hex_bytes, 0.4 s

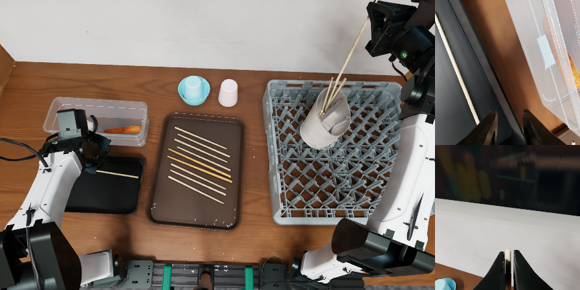R 310 342 456, -33 8 94, 94 3 33, 5. L -327 749 329, -10 91 41, 41 -34 85, 19. Camera 869, 3 90 43, 100 -3 0

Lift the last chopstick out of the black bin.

8018C28227D47F17F9FFF80A682A8EACF7426C1C96
